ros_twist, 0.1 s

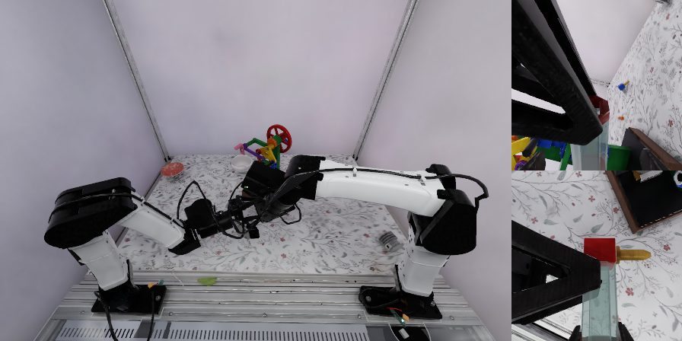R 187 -17 202, 42 20 -88, 44 -90 0, 24. L 214 9 182, 41 -91 -1, -27 -12 -96, 69. Camera -176 4 666, 77 2 -64, 1 -100 -2

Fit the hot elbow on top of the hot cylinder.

right_twist: {linear: {x: 0.000, y: 0.000, z: 0.000}, angular: {x: 0.00, y: 0.00, z: 0.00}}
right_gripper: {position: 0.000}
left_twist: {linear: {x: 0.005, y: -0.004, z: 0.001}, angular: {x: 0.00, y: 0.00, z: 0.00}}
left_gripper: {position: 0.069}
